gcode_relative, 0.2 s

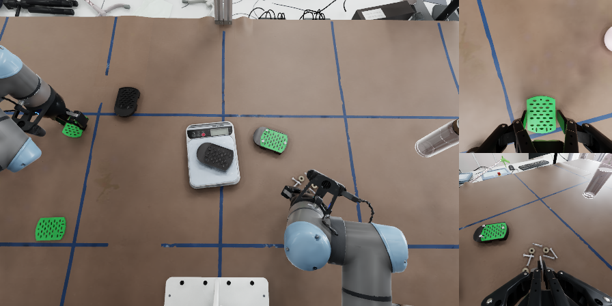R 339 -240 42, 47 -27 -84, -50 -87 0, 6. L 560 459 8, 0 0 -100, 27 96 0, 67. Camera 192 -21 786, 33 -1 -94, 0 -100 1

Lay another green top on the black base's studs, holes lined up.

T1 G91 G1 X20.1 Y22.2 Z13.1 A8.1 B9.3 C-14.9 S0.0
T2 G91 G1 X0.0 Y0.0 Z0.0 A0.0 B0.0 C0.0 S66.7
